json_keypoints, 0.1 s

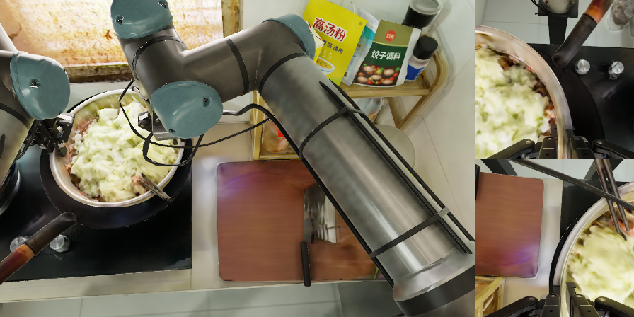R 483 78 320, 0 0 -100, -7 100 0, 10. L 468 328 315, -21 -3 -98, -7 100 -1, 12. Camera 134 -28 911, 45 -2 -90, -5 -100 0
{"right": {"points": [483.2, 77.6, 439.7, 484.3, 63.0, 319.6, 482.2, 93.2, 319.8]}, "left": {"points": [493.4, 331.4, 432.1, 466.6, 344.3, 314.8, 468.9, 312.5, 315.1]}}

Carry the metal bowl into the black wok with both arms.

{"right": {"points": [488.4, 94.5, 427.8, 489.2, 84.1, 307.8, 488.0, 104.0, 307.7]}, "left": {"points": [498.7, 349.6, 419.1, 472.5, 357.2, 301.8, 474.0, 337.3, 301.9]}}
